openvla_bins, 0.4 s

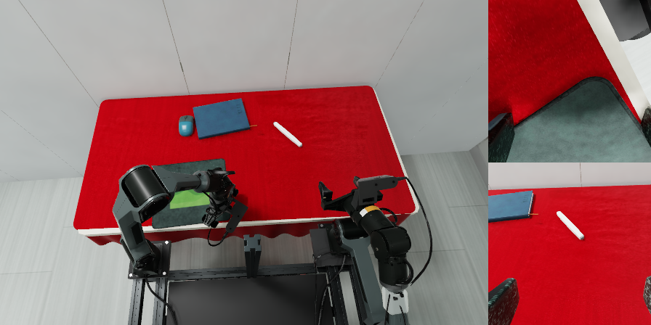R 269 60 806, -20 -54 82, 98 -13 15, 100. L -77 171 1013, 2 46 89, -52 76 -38, 100. Camera 992, -2 -46 -89

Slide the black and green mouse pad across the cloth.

128 128 128 128 128 128 255 120 124 130 128 128 128 255
